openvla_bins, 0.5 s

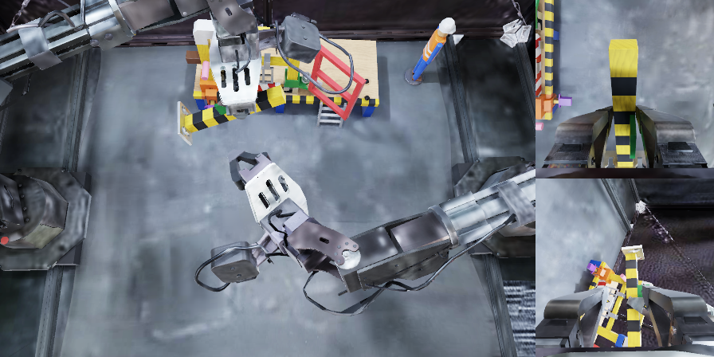R -38 -16 544, -59 -49 65, -33 -59 -74, 36. L -42 -110 596, 9 45 89, 10 89 -45, 19. Camera 787, 0 -31 -95

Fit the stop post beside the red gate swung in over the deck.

107 110 160 163 137 126 149 128 128 128 128 128 128 0
